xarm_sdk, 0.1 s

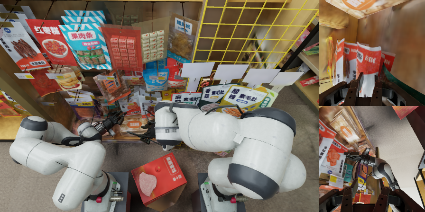R 263 108 711, 26 70 -67, -94 34 -1, 50. L 528 266 448, 69 -72 1, 72 68 -16, 28. Camera -152 18 1682, 51 -1 -86, 0 -100 1
right.set_servo_cartesian([262.7, 108.4, 710.9, -179.5, 47.9, -109.5])
right.set_gripper_position(487)
left.set_servo_cartesian([527.6, 266.4, 448.1, -87.8, 80.7, -134.3])
left.set_gripper_position(274)

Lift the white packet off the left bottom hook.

right.set_servo_cartesian([262.8, 108.1, 710.7, -179.4, 47.8, -109.5])
left.set_servo_cartesian([512.3, 258.2, 442.2, -92.6, 78.5, -152.9])
